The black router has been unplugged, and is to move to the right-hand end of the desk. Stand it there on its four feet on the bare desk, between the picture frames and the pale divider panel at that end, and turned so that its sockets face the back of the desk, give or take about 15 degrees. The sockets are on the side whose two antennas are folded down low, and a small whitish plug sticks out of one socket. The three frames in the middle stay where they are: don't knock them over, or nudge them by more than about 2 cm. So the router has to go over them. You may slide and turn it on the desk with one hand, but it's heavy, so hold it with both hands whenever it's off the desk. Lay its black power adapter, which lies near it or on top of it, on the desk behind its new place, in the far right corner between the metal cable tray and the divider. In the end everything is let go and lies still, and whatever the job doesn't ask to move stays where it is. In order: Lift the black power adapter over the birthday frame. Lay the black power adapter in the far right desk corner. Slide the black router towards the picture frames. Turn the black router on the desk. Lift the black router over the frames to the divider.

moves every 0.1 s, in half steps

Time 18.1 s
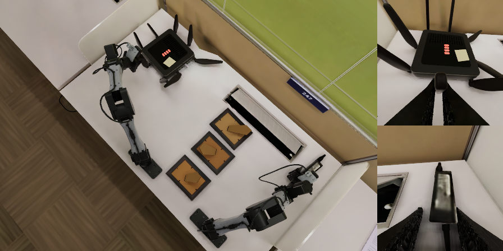C575 R654844280564553556564502424062 L443821430566555551565494424013

R431340504494472502500 L465500435501486502487
R407330519493464501500 L458498413498486501490
R373368537488454504500 L451498395496486501490
R349412546483450511500 L447498381493486501490
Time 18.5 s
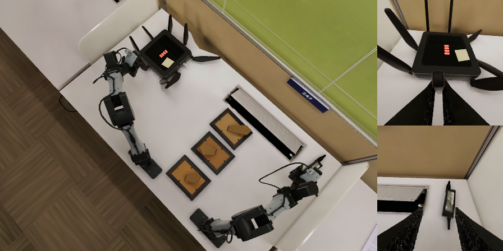C575 R644818283557551564575499434062 L440821423560553560572497430014

R329446562479442515500 L445498372490484500490
R323454564477440516500 L448498370490482500490
R326448559477442513500 L454496370490480500490
R331434555482442510500 L458496372490478500490
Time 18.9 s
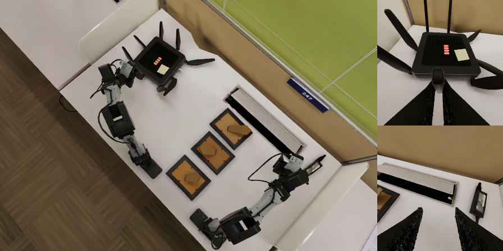C575 R619814296531562572591501459062 L434821409554553566578498438014

R336416556485446504500 L466496373489476499490
R339406556488448502500 L473496375490476498490
R340406553488452502500 L484494376492474499490
R341410549490458503500 L496492377493474498490
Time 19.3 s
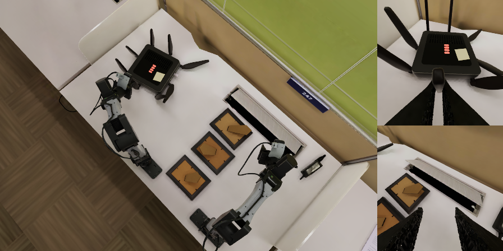C575 R595805308510568573599502486062 L430821394544554572586497450013

R355418538493472501500 L511492383493472498490
R371424528494484499500 L526492389495470497490
R400430517 L543490401496468495490
R429430511499506496500 L559492408498470494490
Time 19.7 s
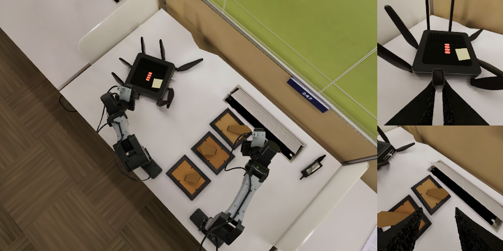C575 R573799317497570571600503501062 L432821378528556578595497469013

R466440499500510497500 L572490426498468494490
R490448488502512496500 L586492438498468494490
R505452483502512496500 L595490451501466494490
R506454482503510495500 L598492462501466494490
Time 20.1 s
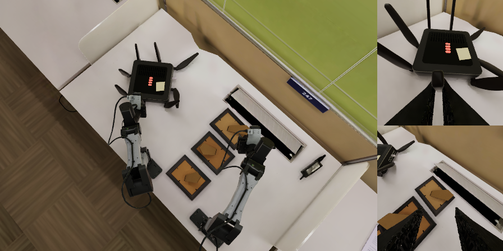C575 R569798318497571571600504500062 L442821369507557582600498493013

R506452482503510495500 L599490473503466495490
R505452483505508493500 L599490482505466496490
R500500500500500500500 L500500500500500500490
R500500500500500500500 L500500500500500500490
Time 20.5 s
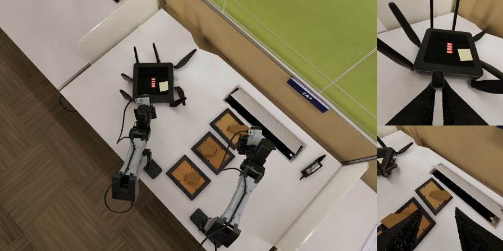C575 R570794317500570572600502498061 L448821367497558581600496507013

R500516503 L498502501499518496490
R500516503 L506500501500512503490
R501516502 L504500499501510504490
R501516502 L504500499501510504490
R501516502 L523496497501504504490
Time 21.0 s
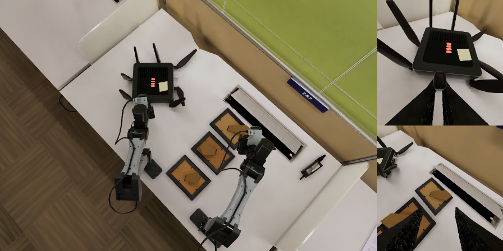C575 R570794317500570572600502498061 L448822367499558581600494506013

R500516503 L539494494501498504490
R500516503 L558494492501490504490
R501516502 L575496491500490500490
R501514502 L583494494499488498490
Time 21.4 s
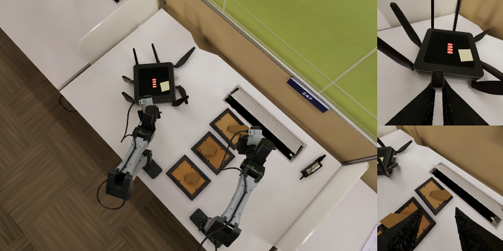C575 R570795317500570571600503498061 L452822366489557581599497516013

R500508500 L587494499499488498490
R497504500 L500500500500500500490
L500500500500500500490
L479506496497512500490
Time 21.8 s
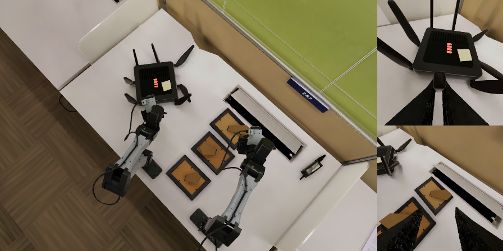C575 R570795317499570571600503498061 L456822366487558581598494520013

L487504497499506506490
L487502497499506506490
L487504497498504507490
L487504497498504507490
